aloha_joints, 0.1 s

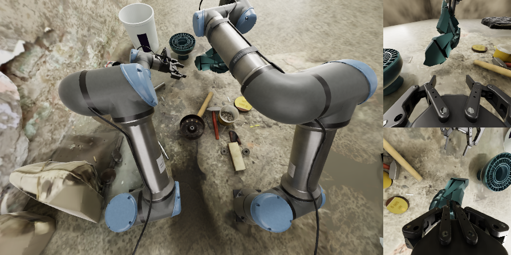R joints -71 -128 -57 -75 91 -96, 793 -117 217, 15 7 -99, 89 42 17, 10. L joints -77 -134 -84 -54 30 92, 762 63 90, 18 -85 -50, -98 -20 -1, 79. Camera 77 14 769, 40 0 -92, 0 -100 0
[-1.343, -2.343, -1.468, -0.936, 0.525, 1.604, 0.90, -1.231, -2.233, -1.001, -1.316, 1.587, -1.683, 0.11]

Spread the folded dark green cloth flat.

[-1.344, -2.347, -1.482, -0.901, 0.515, 1.581, 0.90, -1.238, -2.235, -0.995, -1.317, 1.601, -1.716, 0.00]
